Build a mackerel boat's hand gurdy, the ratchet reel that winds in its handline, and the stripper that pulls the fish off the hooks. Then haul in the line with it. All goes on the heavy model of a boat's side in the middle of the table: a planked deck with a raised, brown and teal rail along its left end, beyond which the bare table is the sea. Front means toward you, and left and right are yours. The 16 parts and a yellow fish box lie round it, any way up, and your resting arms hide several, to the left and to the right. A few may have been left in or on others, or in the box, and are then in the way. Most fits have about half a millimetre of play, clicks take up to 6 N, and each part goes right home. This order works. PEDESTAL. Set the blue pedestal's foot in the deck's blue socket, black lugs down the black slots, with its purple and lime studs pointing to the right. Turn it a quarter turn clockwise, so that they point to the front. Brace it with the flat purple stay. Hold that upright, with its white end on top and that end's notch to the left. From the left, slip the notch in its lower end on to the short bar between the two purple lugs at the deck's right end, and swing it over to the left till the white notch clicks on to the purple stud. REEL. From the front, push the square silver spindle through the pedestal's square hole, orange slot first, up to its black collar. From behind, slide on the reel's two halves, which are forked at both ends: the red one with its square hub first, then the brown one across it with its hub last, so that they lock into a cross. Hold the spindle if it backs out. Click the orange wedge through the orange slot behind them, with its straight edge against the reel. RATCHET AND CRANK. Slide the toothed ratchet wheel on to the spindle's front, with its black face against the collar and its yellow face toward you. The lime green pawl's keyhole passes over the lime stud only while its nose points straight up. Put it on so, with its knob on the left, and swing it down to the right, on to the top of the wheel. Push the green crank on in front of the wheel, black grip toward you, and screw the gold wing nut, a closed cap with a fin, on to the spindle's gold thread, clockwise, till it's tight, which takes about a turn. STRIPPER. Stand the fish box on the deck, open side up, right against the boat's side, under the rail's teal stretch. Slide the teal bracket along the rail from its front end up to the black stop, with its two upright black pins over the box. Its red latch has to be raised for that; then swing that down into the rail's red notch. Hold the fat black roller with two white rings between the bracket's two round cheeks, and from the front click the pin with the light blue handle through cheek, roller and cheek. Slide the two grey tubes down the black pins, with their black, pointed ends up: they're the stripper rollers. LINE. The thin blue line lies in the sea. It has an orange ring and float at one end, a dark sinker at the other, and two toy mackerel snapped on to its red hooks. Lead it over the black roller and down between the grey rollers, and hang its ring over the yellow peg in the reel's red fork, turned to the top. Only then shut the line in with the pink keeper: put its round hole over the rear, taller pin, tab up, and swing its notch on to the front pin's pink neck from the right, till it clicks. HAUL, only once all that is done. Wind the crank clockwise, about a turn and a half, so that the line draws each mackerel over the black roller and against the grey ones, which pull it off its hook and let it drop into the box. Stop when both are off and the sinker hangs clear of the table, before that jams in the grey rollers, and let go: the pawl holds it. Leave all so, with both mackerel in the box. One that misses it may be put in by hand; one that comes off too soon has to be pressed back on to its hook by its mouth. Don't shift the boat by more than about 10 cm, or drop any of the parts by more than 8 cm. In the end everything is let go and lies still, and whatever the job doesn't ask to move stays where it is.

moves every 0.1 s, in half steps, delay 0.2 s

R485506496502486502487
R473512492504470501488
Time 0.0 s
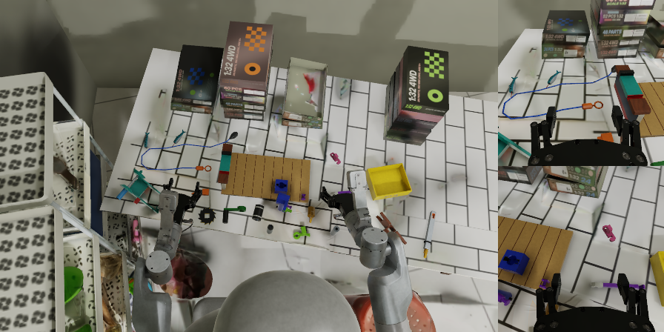C568 R568783349487560579599502515070e595770226 L459779351515526595599500485069e447771209

R474522487502464500480
R474522487502466500487
R474520487502466500492
R472520486502464502500e566456513
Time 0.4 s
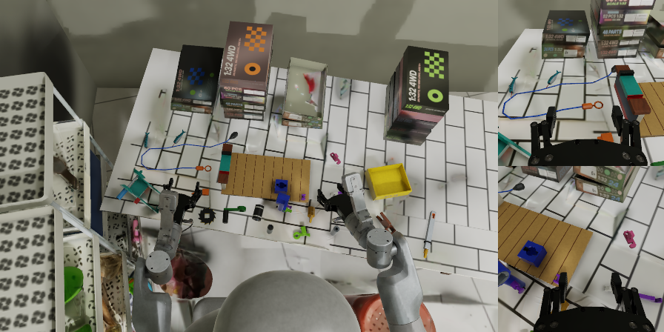C568 R562784348470557576594503535051e606765225 L459779351515526595599500485069e447771209

R474520489502464502500e559458518
R474520489502466500500
R475518491504466499500
R473516492504464501500
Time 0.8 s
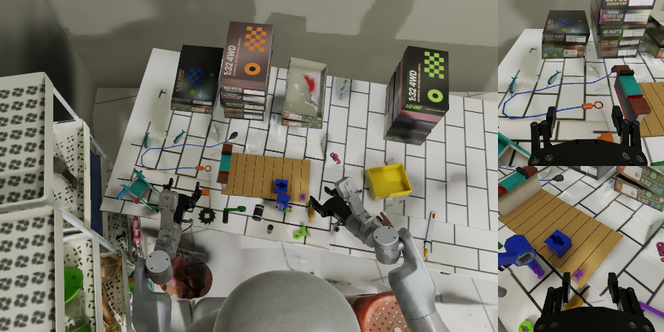C568 R555787345450555567582504558046e617757228 L459779351515526595599500485069e447771209

R475518491504466501500
R475516493504466501500
R473516492504466501500
R473514494504466499500
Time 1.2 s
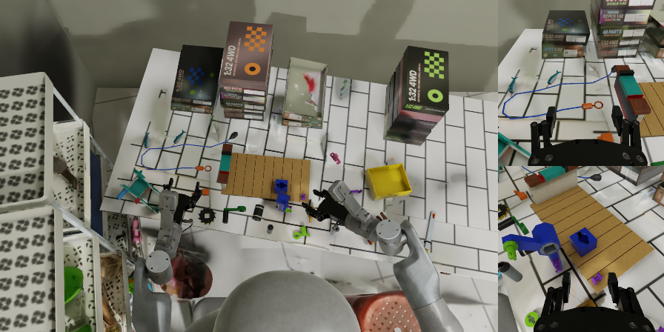C568 R548790343433551553564504577046e622754234 L459779351515526595599500485069e447771209

R486508498502480500500
R488506502502482502500
R481510494502478502500
R481510496502480500500
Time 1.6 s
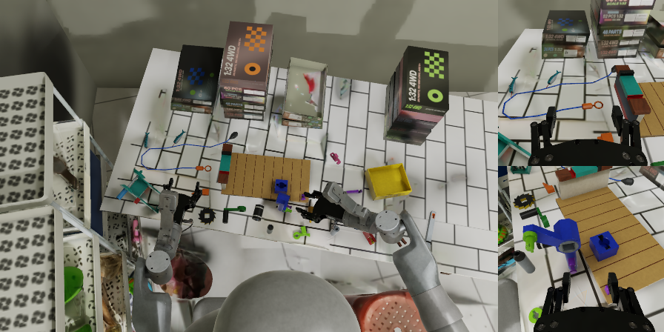C568 R543793341423550540547502588046e622753240 L459779351515526595599500485069e447771209

R490502499502488500500
R492502501502490502500
R490506497502488502500
R486508498502486502500
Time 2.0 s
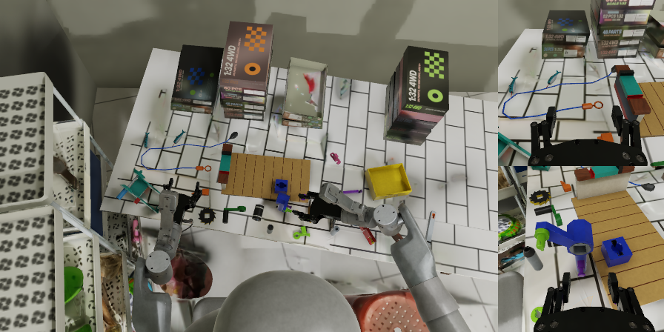C568 R540794340418549531536501593046e621753245 L459779351515526595599500485069e447771209

R486506498502486502500
R488506498502486500500
R494502499500492500500
hold
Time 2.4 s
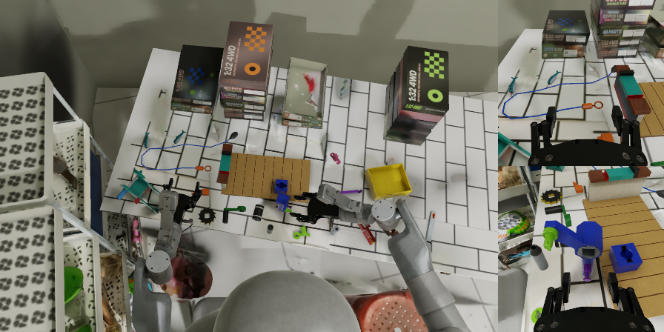C568 R538795339415547523527500596046e619753248 L459779351515526595599500485069e447771209

hold
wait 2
R483504506
R465508513
R459506512
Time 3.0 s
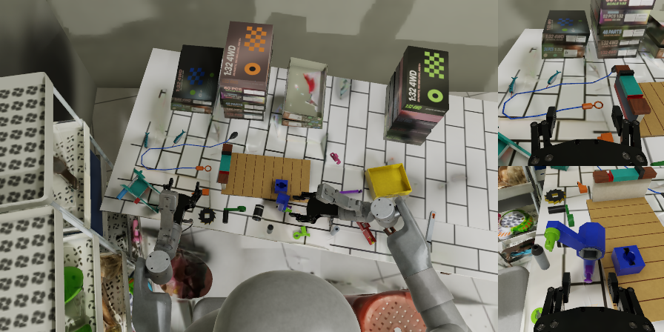C568 R537795339415547521525501597046e618754250 L459779351515526595599500485069e447771209

R467504510
R473504508
R475504507
R484502504502500500461
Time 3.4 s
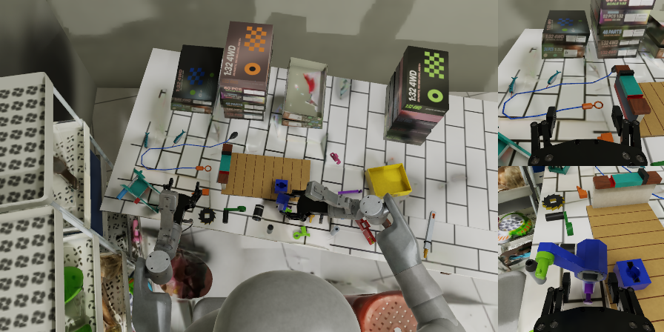C568 R530797341414547521525501597046e615756253 L459779351515526595599500485069e447771209

R494502503502500500461
R500502500500500500473
R500502500500500500491
R500502500500500498491
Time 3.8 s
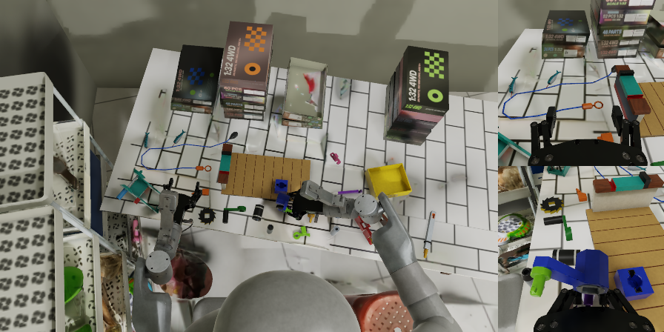C568 R527797342414547522525500597018e613757254 L459779351515526595599500485069e447771209

R500502500500500498491
R502478500
R502456500
R500436502
R501434504
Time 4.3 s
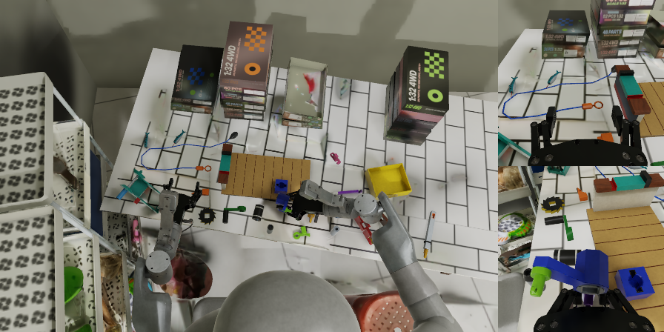C568 R527795341415548521525501597018e614756254 L459779351515526595599500485069e447771209

R500458502
R500482502
hold
hold
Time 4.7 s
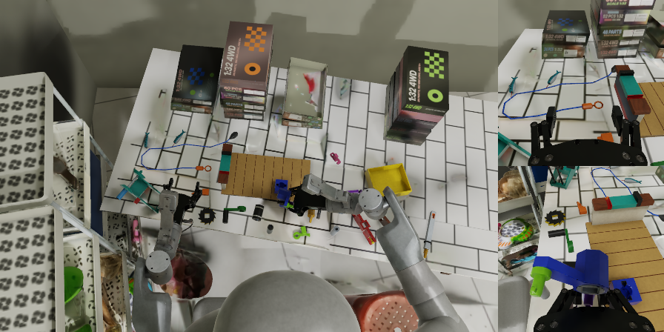C568 R527786342415548521525500597018e615754256 L459779351515526595599500485069e447771209

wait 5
R502494528500488502490
R501490550500480502490
R501488554502486500490
R498488543502486500490
R499494536500486500490
